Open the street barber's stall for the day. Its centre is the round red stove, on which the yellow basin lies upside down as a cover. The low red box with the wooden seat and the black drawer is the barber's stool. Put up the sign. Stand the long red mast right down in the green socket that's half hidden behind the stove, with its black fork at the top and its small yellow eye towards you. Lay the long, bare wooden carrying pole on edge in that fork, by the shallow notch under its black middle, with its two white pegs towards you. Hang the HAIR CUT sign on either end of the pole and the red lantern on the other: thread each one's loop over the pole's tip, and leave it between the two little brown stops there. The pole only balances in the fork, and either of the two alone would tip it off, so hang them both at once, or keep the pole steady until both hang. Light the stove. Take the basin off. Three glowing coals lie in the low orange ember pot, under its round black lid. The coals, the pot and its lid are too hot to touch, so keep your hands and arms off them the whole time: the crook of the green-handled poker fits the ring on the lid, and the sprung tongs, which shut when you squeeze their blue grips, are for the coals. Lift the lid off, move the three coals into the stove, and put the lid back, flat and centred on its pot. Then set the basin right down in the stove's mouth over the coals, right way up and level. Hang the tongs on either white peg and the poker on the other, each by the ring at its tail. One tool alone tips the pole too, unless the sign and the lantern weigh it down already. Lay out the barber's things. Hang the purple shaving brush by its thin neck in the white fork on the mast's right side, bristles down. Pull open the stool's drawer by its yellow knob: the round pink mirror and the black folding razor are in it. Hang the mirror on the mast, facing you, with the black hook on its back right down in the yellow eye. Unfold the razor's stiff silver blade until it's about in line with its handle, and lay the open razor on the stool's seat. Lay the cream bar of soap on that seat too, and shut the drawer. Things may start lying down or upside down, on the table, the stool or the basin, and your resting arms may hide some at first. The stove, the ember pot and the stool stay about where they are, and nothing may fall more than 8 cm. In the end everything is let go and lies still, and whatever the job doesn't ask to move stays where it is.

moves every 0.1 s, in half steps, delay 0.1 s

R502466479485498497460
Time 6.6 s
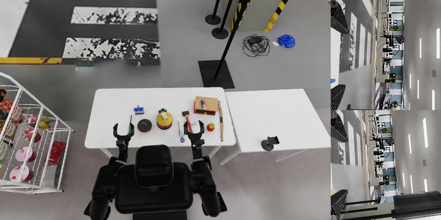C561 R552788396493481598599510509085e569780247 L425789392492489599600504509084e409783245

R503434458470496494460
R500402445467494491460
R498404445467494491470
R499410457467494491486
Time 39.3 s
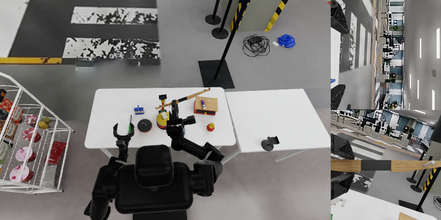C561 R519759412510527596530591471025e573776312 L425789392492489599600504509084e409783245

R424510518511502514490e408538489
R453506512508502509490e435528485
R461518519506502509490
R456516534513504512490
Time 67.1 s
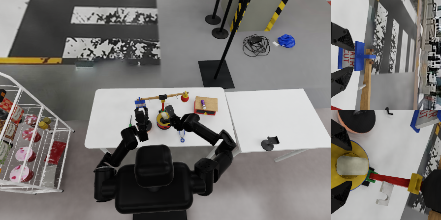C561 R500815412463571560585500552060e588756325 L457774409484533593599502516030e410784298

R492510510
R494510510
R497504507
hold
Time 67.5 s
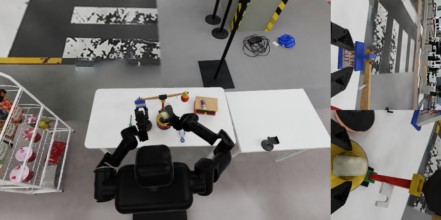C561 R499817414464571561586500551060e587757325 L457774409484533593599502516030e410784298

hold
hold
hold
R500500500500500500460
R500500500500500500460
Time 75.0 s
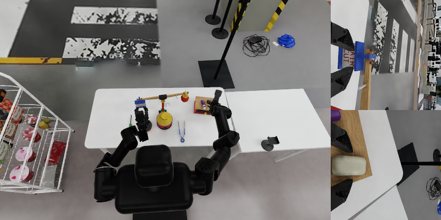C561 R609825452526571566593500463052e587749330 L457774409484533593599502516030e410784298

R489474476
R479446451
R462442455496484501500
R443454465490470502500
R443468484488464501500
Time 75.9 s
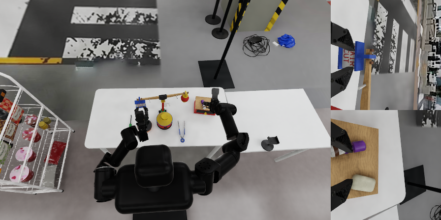C561 R594813442508578562599499488052e597743324 L457774409484533593599502516030e410784298

R474488502492478502500
R484492501496488501500
R488494501498492498500
R485498497496488499500
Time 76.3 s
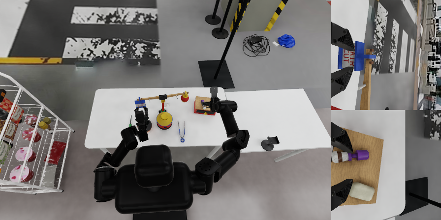C561 R591812442501580559600499500052e597740327 L457774409484533593599502516030e410784298

R482494500496488501500
R484494501496490501500
R484496499496488501500
R485496499496488499500
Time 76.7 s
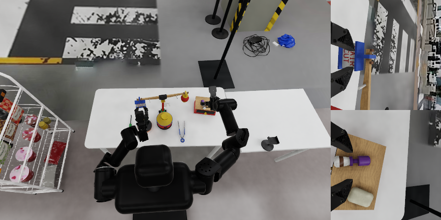C561 R587811442495582557600500509052e596739328 L457774409484533593599502516030e410784298

R492496500496492499500
R494496501
hold
hold
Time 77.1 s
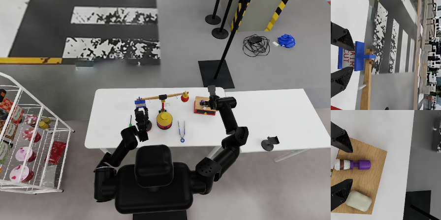C561 R586810441493583555599500513052e594737330 L457774409484533593599502516030e410784298

hold
R497522515500500500493
R495540526500500500493
R493544524500500502494
R496534521
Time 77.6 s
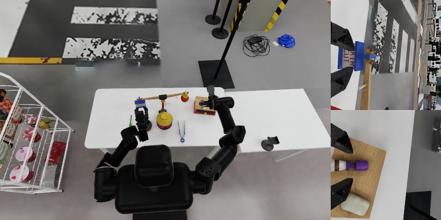C561 R585815445492583555599500514048e591738333 L457774409484533593599502516030e410784298

R501522514
R498518511
R501514512
R498514511
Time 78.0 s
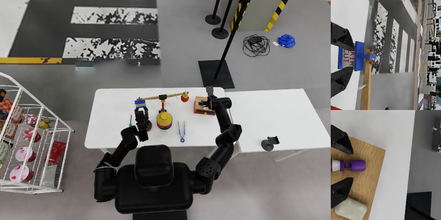C561 R584820448492583555599500513046e587740335 L457774409484533593599502516030e410784298

R498512511
R500512510
R500512508
R500512508
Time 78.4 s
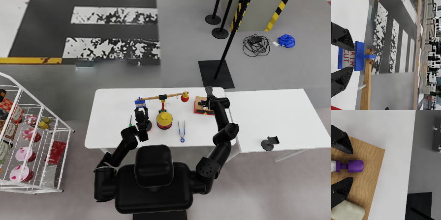C561 R584823449492583555599500513046e583740338 L457774409484533593599502516030e410784298

R499508506
R499502504
hold
hold
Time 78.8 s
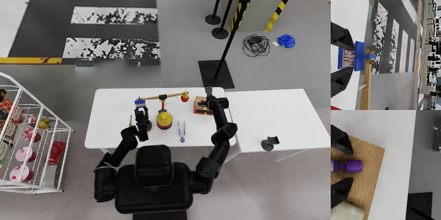C561 R584825450492583555599500513046e581740339 L457774409484533593599502516030e410784298

hold
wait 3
R500500500500500500460
R500500500500500500460
R500500500500500500461
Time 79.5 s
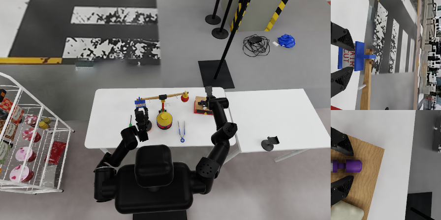C561 R584824450492583555599500513025e581740339 L457774409484533593599502516030e410784298

R500500500500500500475
R500500500500500500475
R500500500500500500475
R496470480500492500490
R492440463500486500490
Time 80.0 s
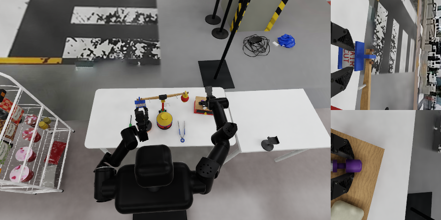C561 R583824450491583555599501514025e583740338 L457774409484533593599502516030e410784298

R492456444500480498490
R479488433500474500490
R481510430498476500490
R486522434500476498490
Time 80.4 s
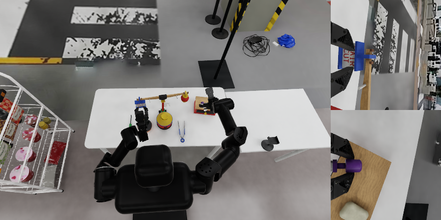C561 R581817439484583554596500528025e596738328 L457774409484533593599502516030e410784298

R482532434500474500490
R487536439498478500490
R491544447500480498490
R489552451500478498490
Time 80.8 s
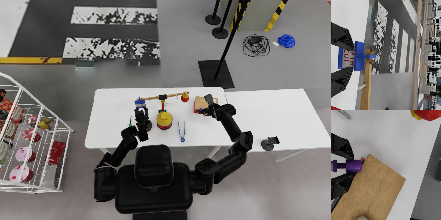C561 R578822428475583551590500543025e603739319 L457774409484533593599502516030e410784298

R491558447498480498490
R493558448498488500490
R493556448498494500490
R493556450498496500490
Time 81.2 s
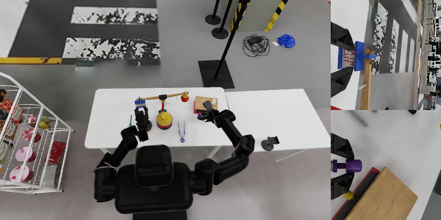C561 R576832419470582548585500553025e606740314 L457774409484533593599502516030e410784298

R495536468
R500532482
R500532492
R502536489
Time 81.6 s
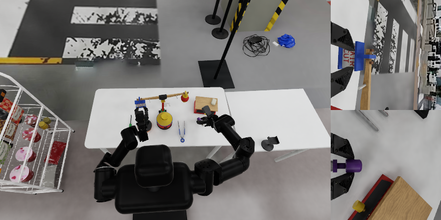C561 R575839414469582547584500555025e607742311 L457774409484533593599502516030e410784298

R500530490
R502524491
R501518494
R503516495
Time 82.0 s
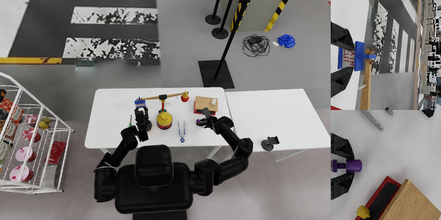C561 R574844413469582547584501555025e606744312 L457774409484533593599502516030e410784298

R502516498
R502518498e493518497
R501520496e493518497
R500510498
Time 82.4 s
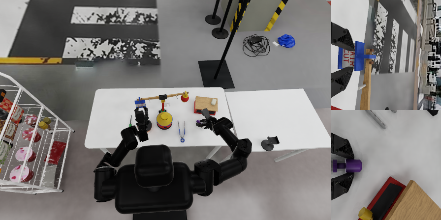C561 R575847413469583547584500555025e605746312 L457774409484533593599502516030e410784298

hold
hold
hold
R502500500500500500516
R502500500500500500516
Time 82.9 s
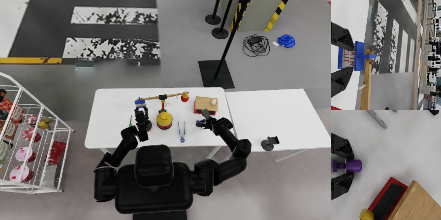C561 R575848412469583547584500555026e605747311 L457774409484533593599502516030e410784298

R502502500500500500514
R500502500500500500508
R500500498
hold
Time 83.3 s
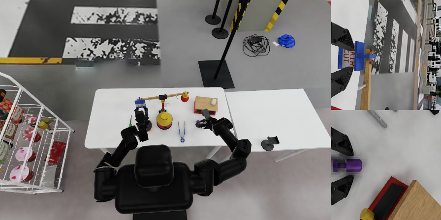C561 R575848412469583547584500555039e605747311 L457774409484533593599502516030e410784298

hold
hold
R500498502488500490500
R500498502476500483500
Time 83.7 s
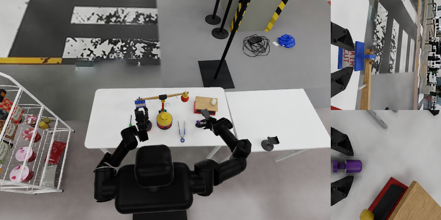C561 R575848412470584545584500555040e604747313 L457774409484533593599502516030e410784298

R488488513474498483500
R492488512473500481500
R496494511471500480500
R494496511471498482500
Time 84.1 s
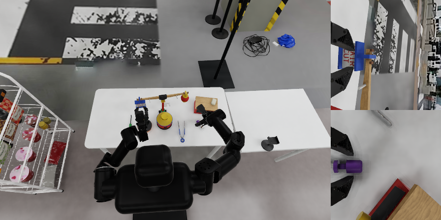C561 R575848412482595527584500555040e595746324 L457774409484533593599502516030e410784298

R500498510471500482500
R504500507473502479500
R504498507484500485500
R505496505495500495500
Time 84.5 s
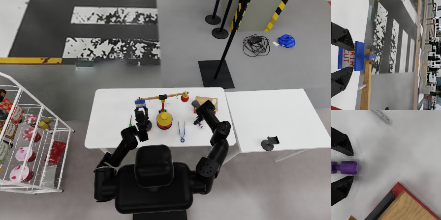C561 R573848413493599508583501555040e579744339 L457774409484533593599502516030e410784298

R511498502
R503498503
R499498504
R498498502
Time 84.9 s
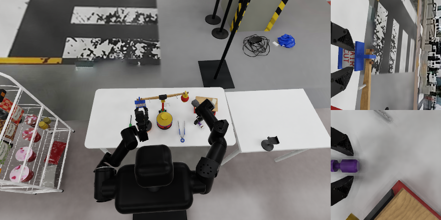C561 R574848413495600506583501555040e576744340 L457774409484533593599502516030e410784298

hold
hold
hold
hold
R502500500500500498460 L500500500500500500512
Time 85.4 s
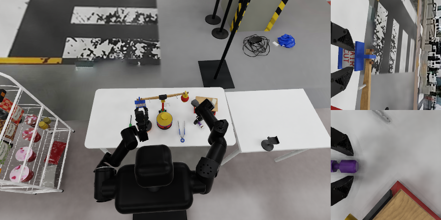C561 R574848413495600507583501555040e576744340 L457774409484533593599502516030e410784298

R502500500500500498460 L500500500500500500512
R500500500500500500468 L500500500500500500510
R498500500502500500475
R498500500502500500475
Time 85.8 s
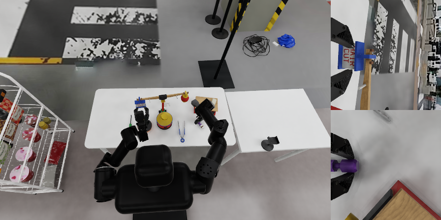C561 R574848413495600507583500555025e576744341 L457774409484533593599502516040e410784298

R500502498500500500475
hold
hold
R492472502503500503490 L486528493494502499500
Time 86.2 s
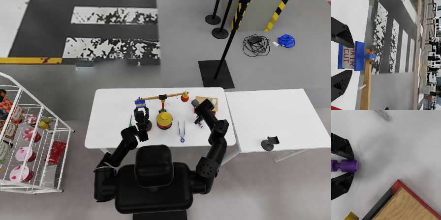C561 R575848413496600507583500555025e577743340 L457774409484533593599502516041e410784297

R486442503505500505490 L472554486487502497500
R490424508509500504490 L459566482483502498500
R490446510509500502490 L473540489490502500500
R482464510514500507490 L471540490490502500500
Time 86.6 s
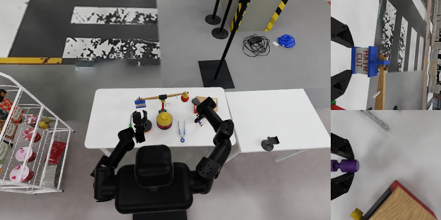C561 R572837413493599511584500555025e585740336 L452784407487541590599502514041e405784292

R471466508519500512490 L470554486487504499500
R471464506521500514490 L459566482484502499500
R477476505514500509490 L473546487490502500500e489500476
R477478505514500509490 L471544488490502500500
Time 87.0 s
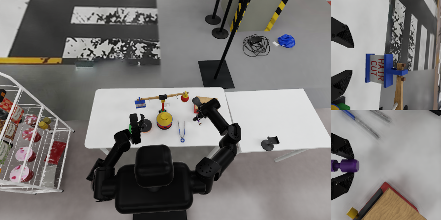C561 R568832415486597522584499555025e592741331 L447793404490548587599502511041e401783289

R471472506519500512490 L468556482485502499500
R471466508521500514490 L459566482484502499500
R482478504512500508490 L473544489490502500500
R480480504514500507490 L471544488490502500500
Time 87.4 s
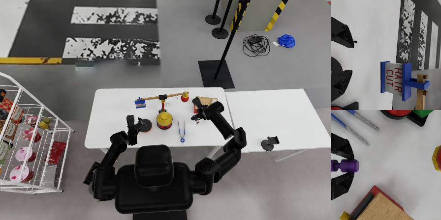C561 R562827416479592533584500554025e598742324 L442804401492556583600502509041e398783284

R473472508519502510490 L470556484485504499500
R471468506521500514490 L457568481482504500500
R482478504514500509490 L471544488490502500500
R484482501514500507490 L469542488490500500500
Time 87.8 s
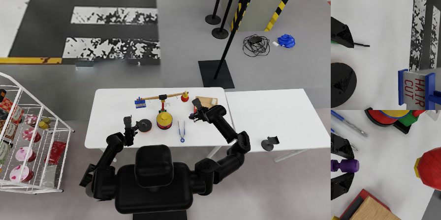C561 R557822417472586544584500554025e602743318 L437814398495563577600501505041e393781282

R475472505519500510490 L470556484485504499500
R468468505521500512490 L457568483484504499500
R482480502512502508490 L471544488490502500500
R480482502512500510490 L472544486488500501500
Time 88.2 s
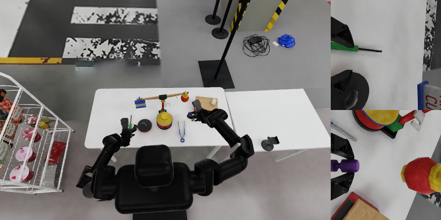C561 R552817418467578553584499554025e606743313 L432824396498570572600500503041e390779280

R475474507519500512490 L470554484485504499500
R470472504521502512490 L457566483484504499500
R482486500512502508490 L469542488490502500500
R470482504519500510490 L487516495
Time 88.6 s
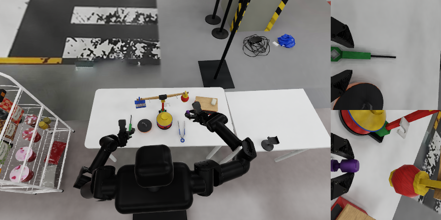C561 R546813419461568562585499553025e608743308 L426834393500576565600499500041e387777280

R457470511528502516490 L496502499
R444474506531500520490 L496502499
R444480504531500520490
R438488505531500520490
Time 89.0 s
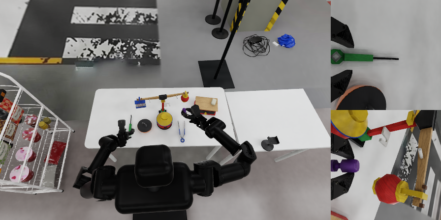C561 R536805423454546576585498552025e607749304 L426835392500576564600499500041e387777280

R433498504531500520490
R436504508529502522490
R436508508529502522490
R442508508527502519490
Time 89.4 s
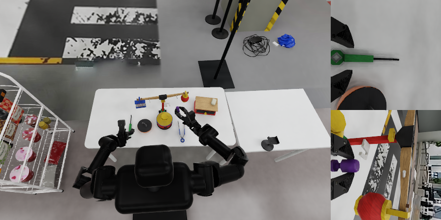C561 R524803424449522583585499552025e601759302 L425835392500577564600500500041e387777279

R452510506522502516490
R465506508519502512490e442556496
R480508504510502506490e464534495
R489504506508504507490
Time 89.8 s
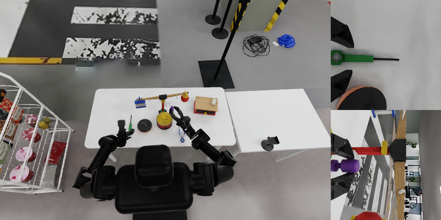C561 R513805425448504585585500552025e589771302 L425835392500577564600500500041e387777279

R488496509510502506490
R481500506510500506490
R487500505509500504490
R487498505507502505490
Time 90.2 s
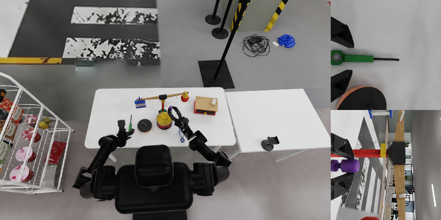C561 R511804426449497586586500551025e584775303 L425835392500577564600500500041e387777279

R487498507507502505490
R487498505507500505490
R489500504507500505490
R495498503
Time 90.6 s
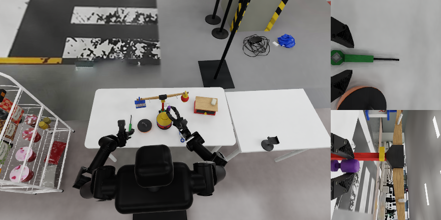C561 R508804427449491586586500551025e579778304 L425835392500577564600500500041e387777279

R499498504
R503496503
R500496502
R500496502
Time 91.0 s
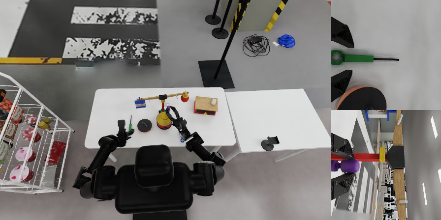C561 R507804427449490586586500551025e577779304 L425835392500577564600500500041e387777279

R500496502
R500496502
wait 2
R501496506
R502494510500500502490
R501498514
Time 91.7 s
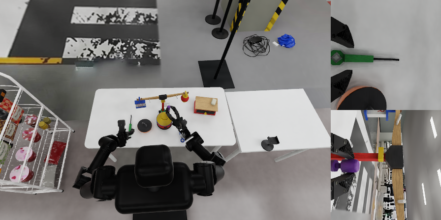C561 R507803428449489585586500551025e577779305 L425835392500577564600500500041e387777279

R499500516
R499500516
R499498516
R499500516
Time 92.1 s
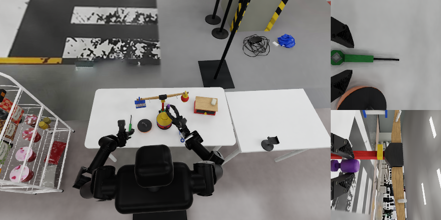C561 R507803430449489585586500551025e575779306 L425835392500577564600500500041e387777279

R499500516
R501500516
R501500516
R499500516
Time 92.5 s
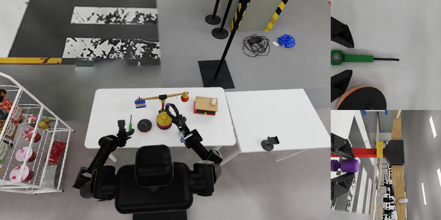C561 R506804433449489585586500551025e573779308 L425835392500577564600500500041e387777279

R499500516
R499500516
R501500516
R501502516
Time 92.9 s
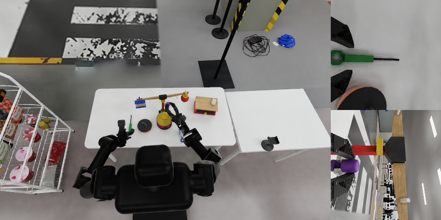C561 R506804436449489585586500551025e570779311 L425835392500577564600500500041e387777279

R501506514
R500506510
R501504506
hold
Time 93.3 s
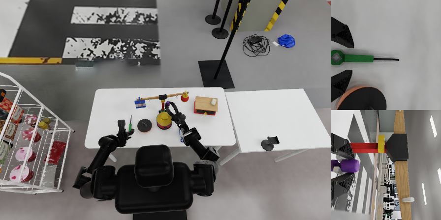C561 R506805438449489585586500551026e568779312 L425835392500577564600500500041e387777279

hold
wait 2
R502498500500500502514
R500498500500500502508
R500502500498502500506
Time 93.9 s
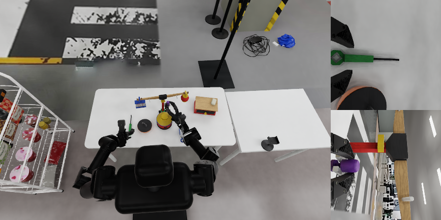C561 R506804439449488585586501551028e568779313 L425835392500577564600500500041e387777279

hold
hold
R502506498
R502504498
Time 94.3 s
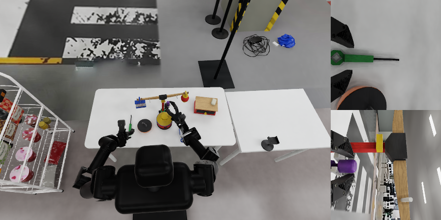C561 R506804439450488586586501550032e568779312 L425835392500577564600500500041e387777280

R509504486 L500520518
R513504477 L501538533
R513506475 L506540536
R508502480 L506532527
